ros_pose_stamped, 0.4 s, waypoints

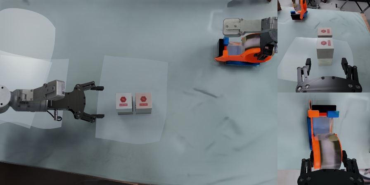R 531 -358 91, 14 9 -99, 98 -12 13, 58. L 388 92 89, -1 -96 -29, -100 1 0, 68. Camera 134 -2 1213, 24 -1 -97, -5 -100 0
right_pose: {position: {x: 0.5309, y: -0.3579, z: 0.0906}, orientation: {x: 0.743, y: 0.663, z: 0.082, w: 0.015}}
right_gripper: {position: 0.0585}
left_pose: {position: {x: 0.3876, y: 0.0920, z: 0.0890}, orientation: {x: 0.564, y: -0.572, z: 0.419, w: 0.424}}
left_gripper: {position: 0.0685}

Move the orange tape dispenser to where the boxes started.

right_pose: {position: {x: 0.4079, y: -0.2711, z: 0.1004}, orientation: {x: 0.744, y: 0.662, z: 0.086, w: 0.018}}
right_gripper: {position: 0.0439}
left_pose: {position: {x: 0.3876, y: 0.0921, z: 0.0888}, orientation: {x: 0.564, y: -0.572, z: 0.419, w: 0.424}}
left_gripper: {position: 0.0690}
